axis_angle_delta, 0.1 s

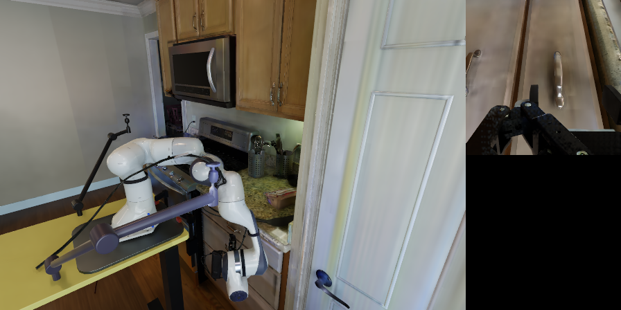R 364 -194 -108, 53 85 -8, 11 2 99, 68. Camera -232 -983 725, 57 74 -34, 79 -61 0

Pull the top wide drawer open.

position: 2.6 2.1 -1.4; rotation: 0.18 -0.82 0.55 7.4; gripper: 6.8
